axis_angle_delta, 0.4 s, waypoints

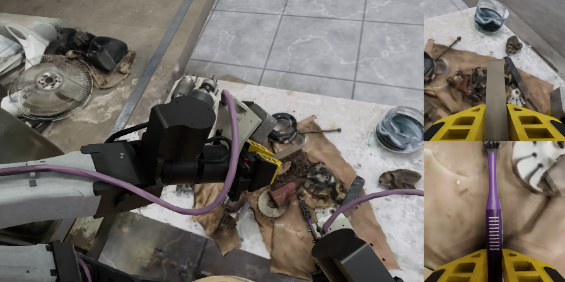R 174 -121 16, 35 23 -91, 55 -84 0, 11. L 282 11 148, 46 -72 -51, -66 -67 35, 15. Camera 95 -23 561, 42 30 -86, 33 -93 -16

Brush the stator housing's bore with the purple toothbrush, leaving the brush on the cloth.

right position: 0.0 0.0 4.0; rotation: -0.30 0.93 -0.20 0.3; gripper: 0.0
left rotation: 0.40 0.40 0.82 0.5; gripper: 0.0
